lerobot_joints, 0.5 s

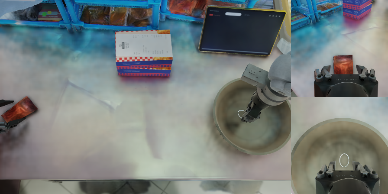R joints -122 -62 35 99 89 -22 -21, 415 -341 23, -1 -1 -100, 86 -52 0, 46. L joints 96 -23 -39 -84 -38 2 53, 428 396 18, 49 -62 -61, -78 -62 0, 73. Camera 157 -1 872, 35 -2 -94, -1 -100 2
{"right_j1.pos": -122.0, "right_j2.pos": -61.8, "right_j3.pos": 34.8, "right_j4.pos": 99.4, "right_j5.pos": 89.4, "right_j6.pos": -22.1, "right_j7.pos": -21.3, "right_grip.pos": 45, "left_j1.pos": 95.6, "left_j2.pos": -23.1, "left_j3.pos": -39.3, "left_j4.pos": -84.3, "left_j5.pos": -37.7, "left_j6.pos": 1.5, "left_j7.pos": 53.0, "left_grip.pos": 71}

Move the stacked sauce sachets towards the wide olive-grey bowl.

{"right_j1.pos": -122.0, "right_j2.pos": -61.9, "right_j3.pos": 34.7, "right_j4.pos": 99.4, "right_j5.pos": 89.5, "right_j6.pos": -22.0, "right_j7.pos": -21.3, "right_grip.pos": 44, "left_j1.pos": 93.9, "left_j2.pos": -23.9, "left_j3.pos": -37.3, "left_j4.pos": -83.2, "left_j5.pos": -37.0, "left_j6.pos": 0.8, "left_j7.pos": 52.8, "left_grip.pos": 72}
